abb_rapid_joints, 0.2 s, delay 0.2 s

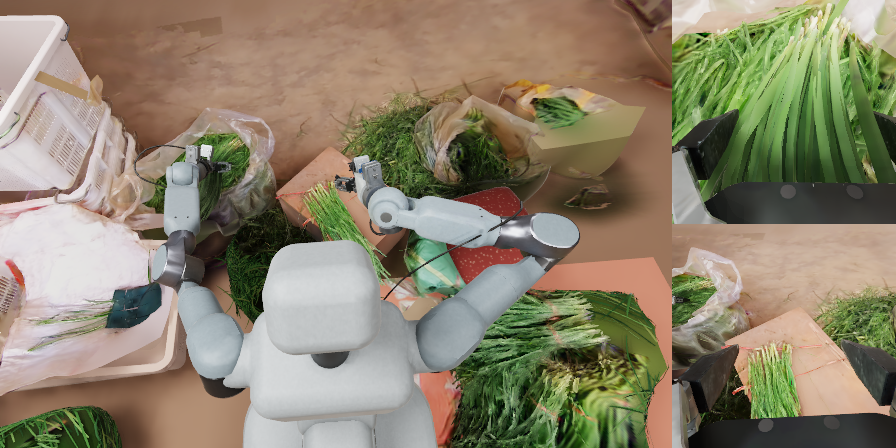R joints 31 34 -59 127 122 -18 61, 549 -94 600, 80 21 -55, 25 -97 -1, 89. L joints 1 -60 11 -29 -30 30 27, 835 396 354, 74 -15 -66, -23 -97 -3, 100. Camera -141 -15 1505, 49 -2 -87, -8 -100 -2
T_ROB_R: MoveAbsJ [30.8,34.4,-58.9,126.9,122.3,-18.5,61.0], vmax, fine, tool0;
T_ROB_R: g_MoveTo 89.4;
T_ROB_L: MoveAbsJ [0.5,-59.8,10.7,-28.7,-30.1,30.1,26.7], vmax, fine, tool0;
T_ROB_L: g_MoveTo 100.4;

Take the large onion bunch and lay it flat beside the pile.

T_ROB_R: g_MoveTo 90.5;
T_ROB_L: MoveAbsJ [-0.8,-60.5,11.6,-25.6,-29.7,29.2,27.9], vmax, fine, tool0;
T_ROB_L: g_MoveTo 86.9;
